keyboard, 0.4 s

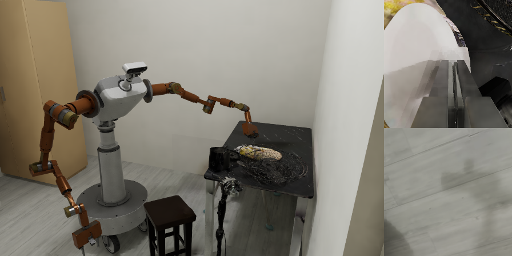R -597 1260 1359, 9 99 -8, -64 0 -77, 84. L 443 831 1925, 12 77 -62, -63 -43 -65, 0. Base. Camera 920, 0 34 94, 100 0 0

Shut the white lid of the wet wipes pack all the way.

L> f4 s1
